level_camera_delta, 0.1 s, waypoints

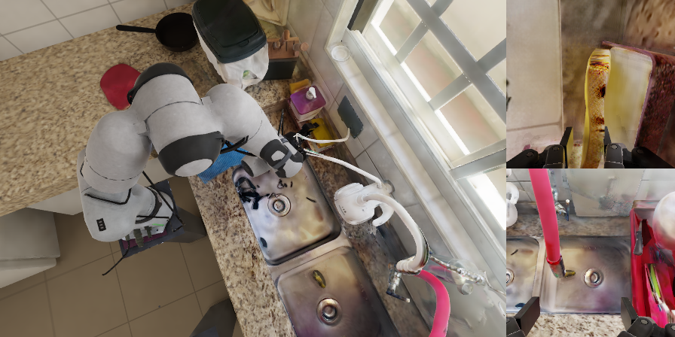R 185 584 -290, 45 87 21, 39 2 -92, 88. L 243 918 454, 75 31 58, -24 95 -19, 34. Camera 978, 0 95 30, 100 0 0

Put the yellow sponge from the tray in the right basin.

R500500500500500500501 L498498499500500500497
